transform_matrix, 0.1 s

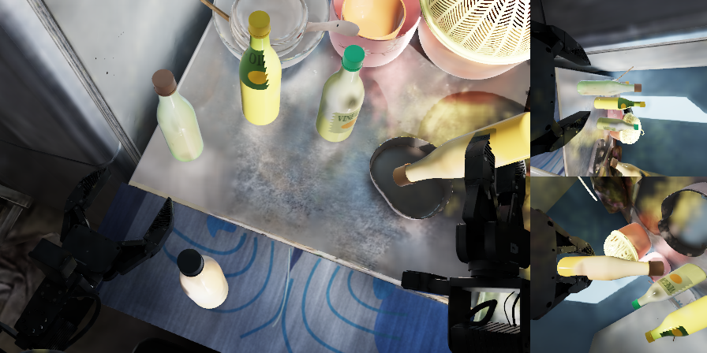R 510 -197 237, 97 22 9, -23 79 57, 42. L 341 241 105, 99 -10 -10, -10 -100 -1, 104. Camera 156 -22 850, 32 12 -94, 36 -93 0
right matrix: -0.060 -0.232 0.971 0.510 0.572 0.789 0.224 -0.197 -0.818 0.569 0.085 0.237; gripper: 0.042
left matrix: 0.098 -0.097 0.990 0.341 -0.016 -0.995 -0.096 0.241 0.995 -0.007 -0.099 0.105; gripper: 0.104

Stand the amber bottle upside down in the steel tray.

right matrix: 0.026 -0.194 0.981 0.519 0.455 0.876 0.161 -0.194 -0.890 0.442 0.111 0.237; gripper: 0.000
left matrix: 0.064 -0.086 0.994 0.351 -0.006 -0.996 -0.086 0.237 0.998 0.000 -0.064 0.097; gripper: 0.103
